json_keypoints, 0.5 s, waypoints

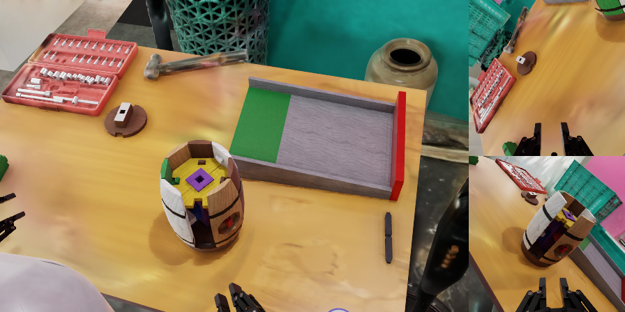R 245 -102 105, 87 42 -25, 49 -68 55, 18. L 335 274 108, 81 -31 -50, -58 -53 -62, 26. Camera 12 -202 725, 60 17 -78, 19 -98 -8
{"right": {"points": [140.8, -152.4, 134.9, 236.0, -88.6, 94.3, 254.6, -114.4, 115.5]}, "left": {"points": [237.5, 310.5, 168.5, 321.2, 261.7, 94.1, 347.8, 285.7, 122.3]}}

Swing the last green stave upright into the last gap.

{"right": {"points": [140.9, -152.6, 134.8, 236.2, -89.1, 94.7, 254.3, -114.0, 115.1]}, "left": {"points": [192.8, 386.3, 93.2, 301.8, 357.6, 45.9, 307.5, 402.7, 54.3]}}
